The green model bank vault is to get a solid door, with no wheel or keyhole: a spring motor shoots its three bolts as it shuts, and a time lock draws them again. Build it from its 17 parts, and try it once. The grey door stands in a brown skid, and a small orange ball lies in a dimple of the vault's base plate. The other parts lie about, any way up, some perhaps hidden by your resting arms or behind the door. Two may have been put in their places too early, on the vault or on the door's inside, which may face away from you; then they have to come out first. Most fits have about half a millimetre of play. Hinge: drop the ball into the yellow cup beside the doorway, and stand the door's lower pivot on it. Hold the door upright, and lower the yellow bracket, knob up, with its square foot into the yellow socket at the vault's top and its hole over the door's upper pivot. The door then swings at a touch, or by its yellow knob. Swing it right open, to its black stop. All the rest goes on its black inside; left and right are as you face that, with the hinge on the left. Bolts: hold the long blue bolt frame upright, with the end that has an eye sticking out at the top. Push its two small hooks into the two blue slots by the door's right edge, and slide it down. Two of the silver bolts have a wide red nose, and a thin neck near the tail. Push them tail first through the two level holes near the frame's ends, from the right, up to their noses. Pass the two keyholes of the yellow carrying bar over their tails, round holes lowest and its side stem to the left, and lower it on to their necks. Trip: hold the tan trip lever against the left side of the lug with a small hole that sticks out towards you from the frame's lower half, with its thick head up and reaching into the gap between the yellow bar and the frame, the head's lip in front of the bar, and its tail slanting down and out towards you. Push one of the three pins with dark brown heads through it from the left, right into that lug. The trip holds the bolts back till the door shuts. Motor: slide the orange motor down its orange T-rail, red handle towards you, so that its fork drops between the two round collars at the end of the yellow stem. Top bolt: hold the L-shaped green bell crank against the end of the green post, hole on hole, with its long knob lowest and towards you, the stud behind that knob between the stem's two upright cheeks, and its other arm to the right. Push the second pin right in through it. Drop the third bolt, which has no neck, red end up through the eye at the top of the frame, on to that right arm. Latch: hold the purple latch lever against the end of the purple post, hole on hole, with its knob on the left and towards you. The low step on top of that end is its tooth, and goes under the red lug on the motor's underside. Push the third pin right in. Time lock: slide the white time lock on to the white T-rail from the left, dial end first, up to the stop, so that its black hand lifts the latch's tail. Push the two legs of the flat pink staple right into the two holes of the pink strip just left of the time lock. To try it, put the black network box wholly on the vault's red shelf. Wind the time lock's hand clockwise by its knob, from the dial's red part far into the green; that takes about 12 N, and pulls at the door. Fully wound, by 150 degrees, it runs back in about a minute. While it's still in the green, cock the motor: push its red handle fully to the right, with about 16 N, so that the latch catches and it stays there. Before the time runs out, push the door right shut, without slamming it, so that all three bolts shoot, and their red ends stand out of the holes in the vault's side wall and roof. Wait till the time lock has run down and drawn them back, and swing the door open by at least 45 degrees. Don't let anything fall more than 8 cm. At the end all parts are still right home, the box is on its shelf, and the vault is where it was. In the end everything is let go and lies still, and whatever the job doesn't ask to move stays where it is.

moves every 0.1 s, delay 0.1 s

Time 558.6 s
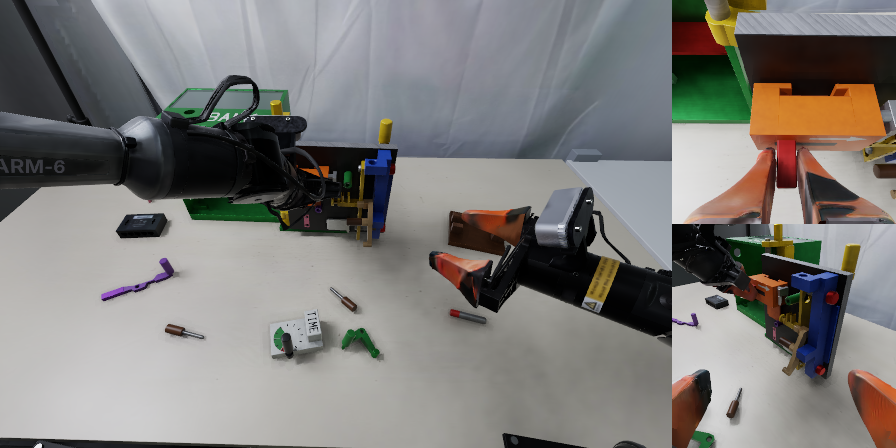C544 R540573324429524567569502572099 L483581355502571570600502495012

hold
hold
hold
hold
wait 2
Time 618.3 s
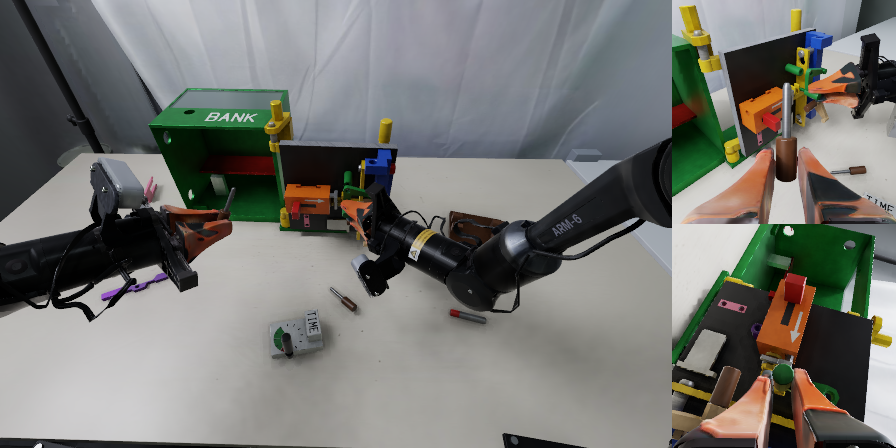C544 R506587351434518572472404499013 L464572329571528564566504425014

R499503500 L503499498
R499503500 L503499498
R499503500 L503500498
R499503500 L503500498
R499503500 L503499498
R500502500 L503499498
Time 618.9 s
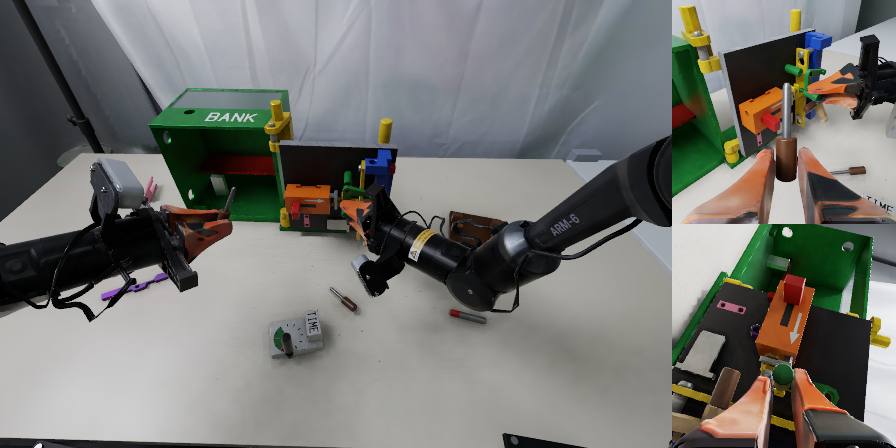C544 R506587351433518572473404499013 L464572329571528564566504425014

L503499498
L503499498
L503499498
L502500498
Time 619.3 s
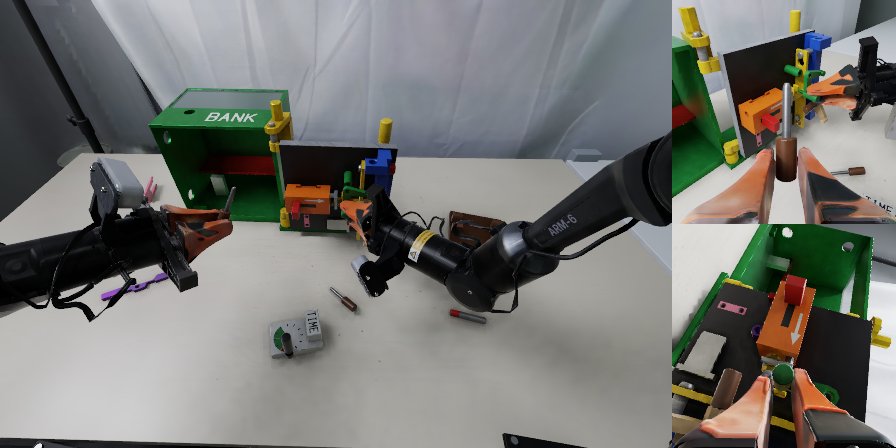C544 R506587351433518572473404498013 L464572329572527564566504425014

L502501498
L501501499
hold
hold
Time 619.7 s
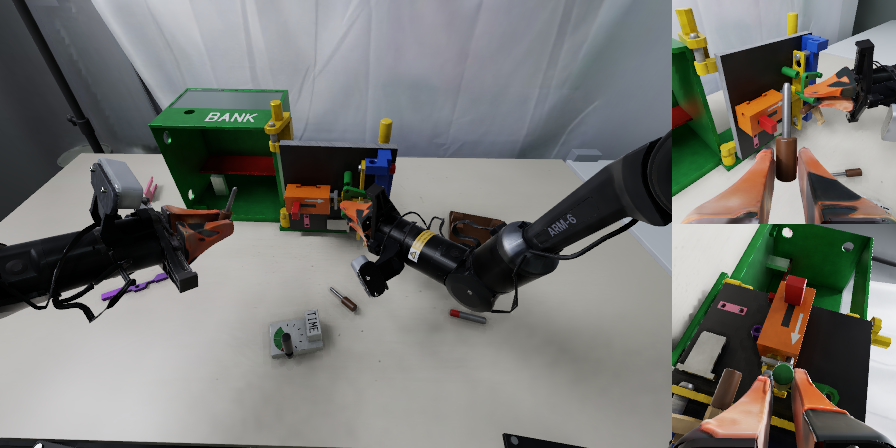C544 R506587351433518572473404498013 L464572328573527563565503424014

hold
R500501500
R500502500
hold
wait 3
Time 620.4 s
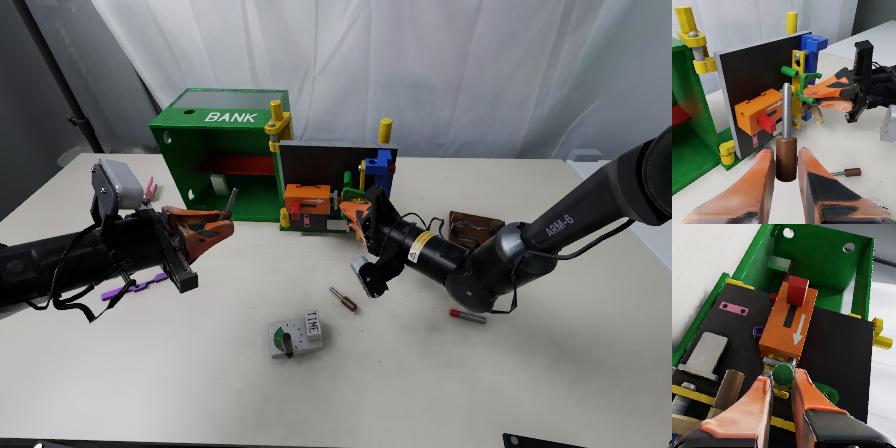C544 R506588351433518572473404498013 L464572328573527563565502424014

R501500502
R501500504
R501499506
R501499507
R501500508
R501501508
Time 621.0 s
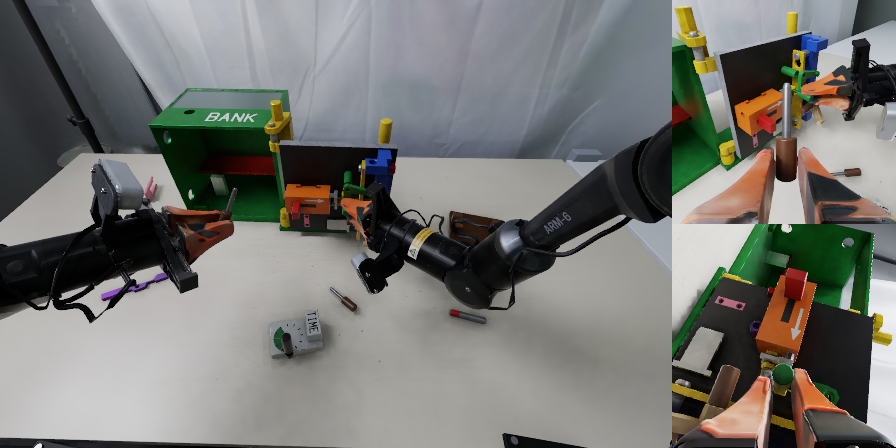C544 R506587353433517573473404497013 L464572328573527563565502424014

R501502506
R501503503
R501503501
R501503501
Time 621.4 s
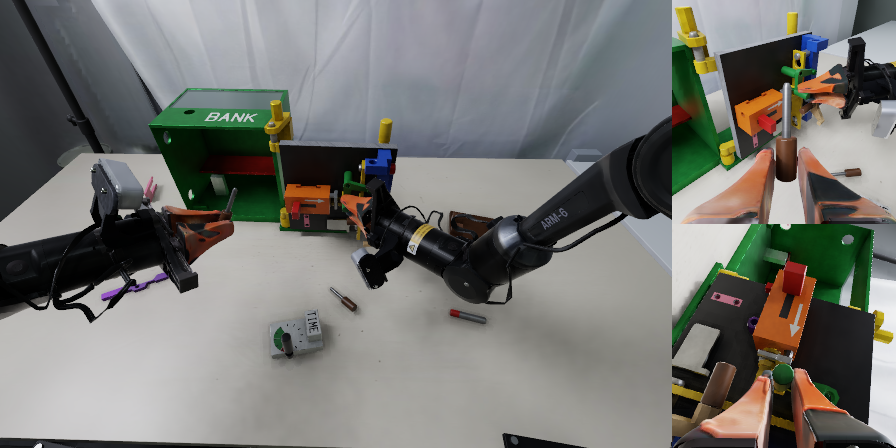C544 R506587354433516573473404497013 L464572328573527563565502424014

R501503501
R501503500
R501503500
R501503500
R501503500
R501503500
R501503500
R501502501
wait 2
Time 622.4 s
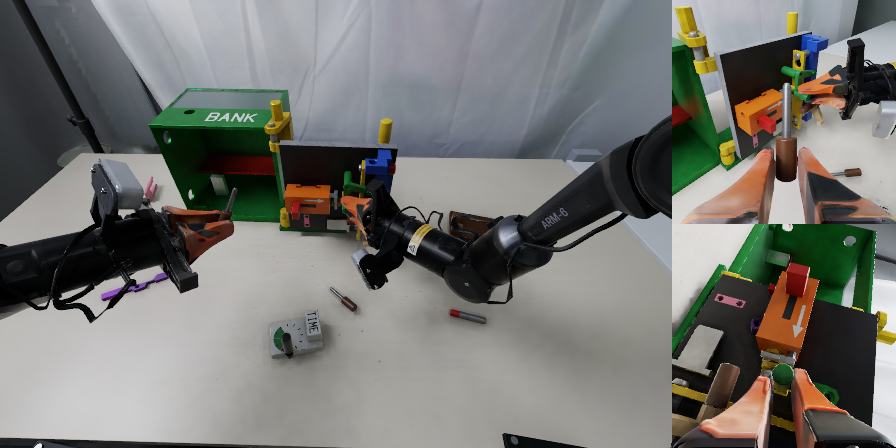C544 R506587354433517572473404498013 L464572328573527563565502424014

hold
L495495514501494501490
L490490527502489503490
L487489533503486504490
L484488538502483504490
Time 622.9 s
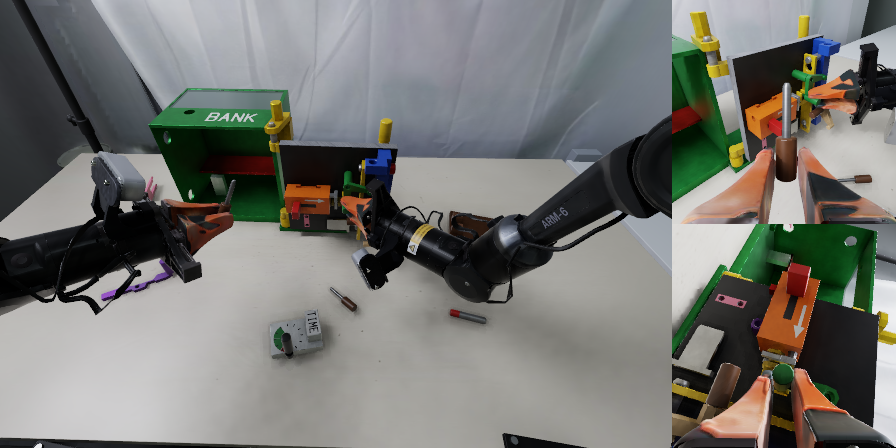C544 R506587354433518572473404498013 L463571333569527568570503428014

L483487540501482503490
L485489536500484503490
L484491537497482502490
L484491539495480500490
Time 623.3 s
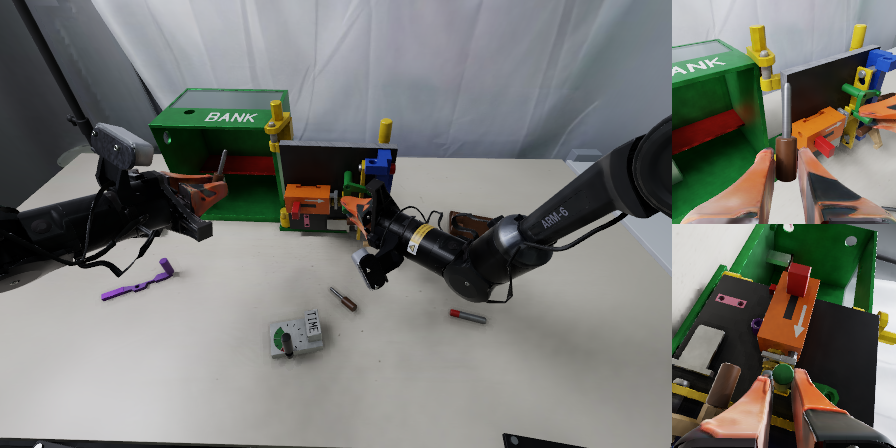C544 R506587354433518572473404498013 L459567344555527579581505442014

L486493538492479499490
L489496534490479497490
L496501526486481496490
L501505520484483495490
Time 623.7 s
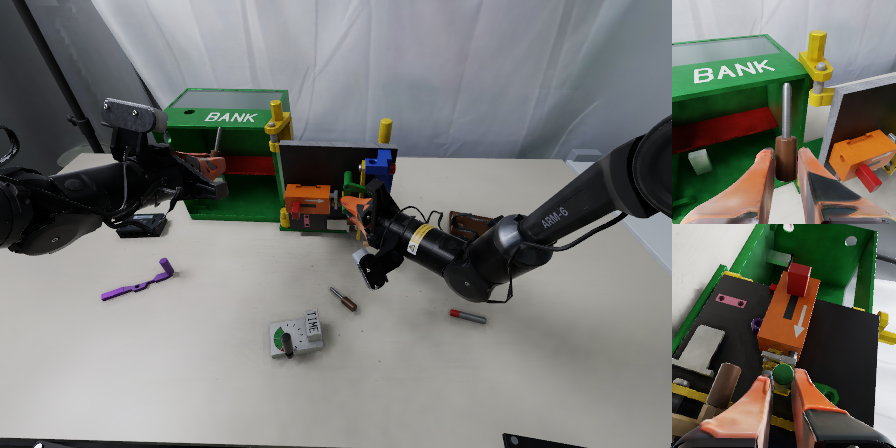C544 R506587354433518572473404498013 L455565356537534587592499461014

L509509513482486493490
L515512507481488493490
L522514500479491492490
L527514495478494492490
